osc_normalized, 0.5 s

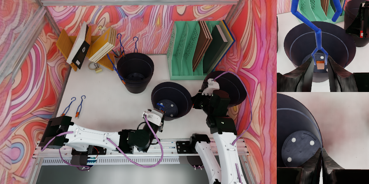R 233 -291 185, 87 9 -49, 0 -98 -19, 2. L 123 -92 270, 86 -52 4, -52 -85 11, 23. Camera -111 15 849, 50 0 -86, -1 -100 -1

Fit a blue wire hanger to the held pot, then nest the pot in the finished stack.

[0.000, 0.000, 0.000, 0.000, 0.000, 0.000, 1.00, 0.014, -0.025, -0.092, 0.062, 0.009, 0.004, 1.00]
